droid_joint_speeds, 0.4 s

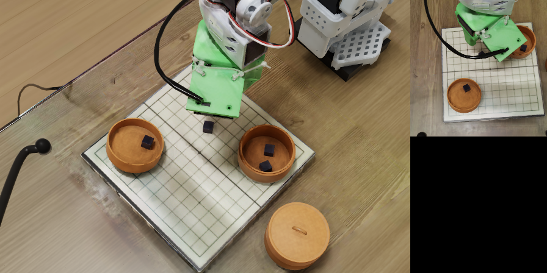R joints 2 -7 13 83 -47, 184 -14 82, 0 0 -100, -61 79 -1, 23. Camera 396 202 567, -30 -34 -89, -75 66 0

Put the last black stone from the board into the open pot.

[-0.02, 0.39, -0.01, -0.38, -0.02, 0.79]
